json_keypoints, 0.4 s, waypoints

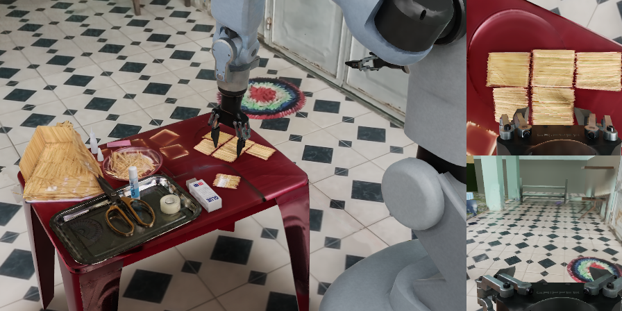R 537 -232 124, 95 11 -29, 12 -99 2, 103. L 465 257 14, 9 4 -100, -91 -41 -9, 66. Camera -577 893 793, 71 -45 -55, -53 -85 0
{"right": {"points": [423.1, -245.4, 158.3, 530.1, -171.2, 122.9, 544.7, -293.7, 125.2]}, "left": {"points": [454.4, 252.4, 134.0, 425.5, 239.1, 10.4, 503.8, 274.8, 18.5]}}

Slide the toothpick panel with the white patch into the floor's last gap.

{"left": {"points": [455.9, 254.3, 138.4, 427.5, 241.5, 14.7, 506.2, 277.2, 23.4]}}
